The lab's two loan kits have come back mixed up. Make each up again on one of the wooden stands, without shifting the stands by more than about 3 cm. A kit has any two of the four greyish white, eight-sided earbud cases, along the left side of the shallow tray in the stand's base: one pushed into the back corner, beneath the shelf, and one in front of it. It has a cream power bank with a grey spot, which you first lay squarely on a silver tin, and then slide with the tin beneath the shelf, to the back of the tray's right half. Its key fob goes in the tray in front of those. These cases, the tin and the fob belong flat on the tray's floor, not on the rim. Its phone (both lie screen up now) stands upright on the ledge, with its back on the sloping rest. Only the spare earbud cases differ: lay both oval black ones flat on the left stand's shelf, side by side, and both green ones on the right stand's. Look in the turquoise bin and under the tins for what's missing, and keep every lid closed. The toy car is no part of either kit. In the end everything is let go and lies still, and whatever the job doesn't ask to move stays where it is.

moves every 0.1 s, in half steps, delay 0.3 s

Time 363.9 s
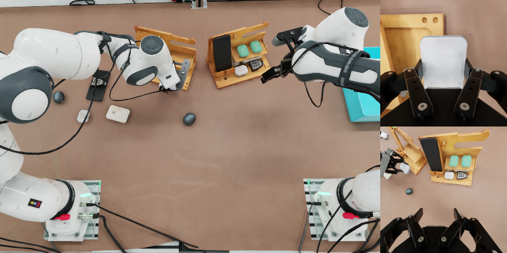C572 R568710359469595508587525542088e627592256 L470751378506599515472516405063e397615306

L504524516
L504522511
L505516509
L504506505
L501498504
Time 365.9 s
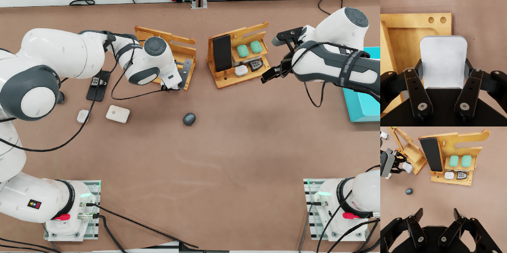C572 R568710359469595508587525542088e627592256 L471754381505598517472518406063e398618308

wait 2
L501510504497498499490
L505520507
L507528508495498498490
L512538510494498496490
L514536510495498498490
L517530511495498498490
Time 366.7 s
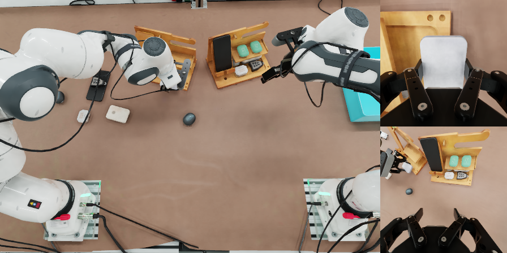C572 R568710359469595508587525542088e627592256 L470754381505598517473518405063e398617308

L520522514
L518516514
L518514514
L518514513
L516514509497500497514
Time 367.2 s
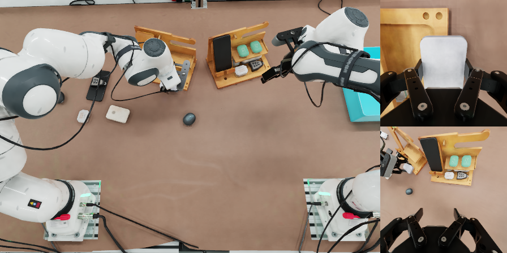C572 R568710359469595508587525542088e627592256 L469757380504599516473516405063e398619309

L512512504497500499510
L508506499497500499510
L505500496497500499508
L502496495
L500496494
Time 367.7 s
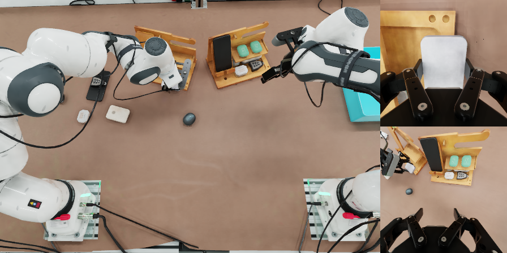C572 R568710359469595508587525542088e627592256 L471759383505599515474516405069e399621311

L496496495
L494496496
L495496498
L495496498
L495496498
